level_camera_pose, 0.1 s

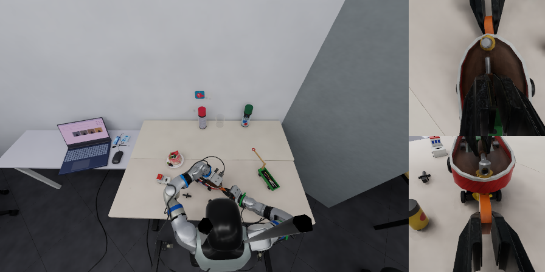R 90 953 340, -78 30 55, 58 1 81, 10. L 37 902 376, 42 91 -6, -61 23 -76, 9. Camera 1008, -2 78 63, 100 3 0
R523738335422530555558501581010 L509725344542591494439523424009

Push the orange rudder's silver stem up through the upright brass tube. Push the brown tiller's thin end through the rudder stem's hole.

R523738335422530555558501582000 L511726343542590493439523424000
